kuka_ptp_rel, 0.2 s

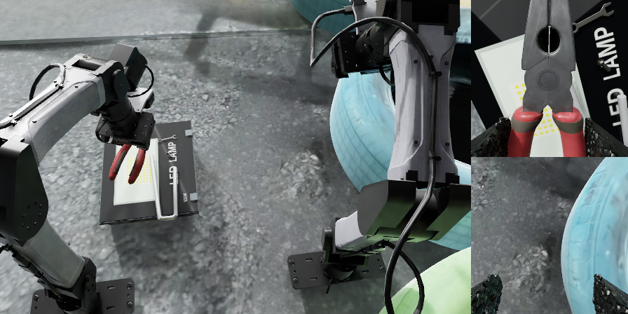R joints -12 76 100 -84 -7 -13, 272 -299 332, 51 1 -86, 3 -100 1, 65. L joints -24 92 75 -64 -1 -6, 292 134 139, 14 -4 -99, -33 -95 -1, 52. Camera -230 -11 850, 54 -8 -84, -14 -99 0

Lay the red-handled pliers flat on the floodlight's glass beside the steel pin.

R: GRIP(65.5)
L: PTP_REL {A1 1.96, A2 -0.38, A3 -2.98, A4 3.17, A5 -0.23, A6 -0.98}
L: GRIP(11.3)
